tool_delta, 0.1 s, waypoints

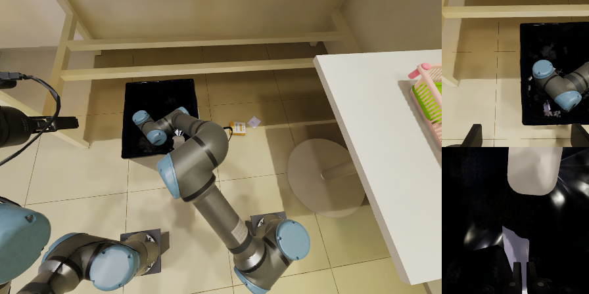R -250 1056 364, 27 95 -19, 95 -22 22, 8. L -387 432 214, -7 87 49, 99 1 12, 88. Camera 512, 6 93 35, 100 -6 0

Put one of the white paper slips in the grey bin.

R504482535502498499492
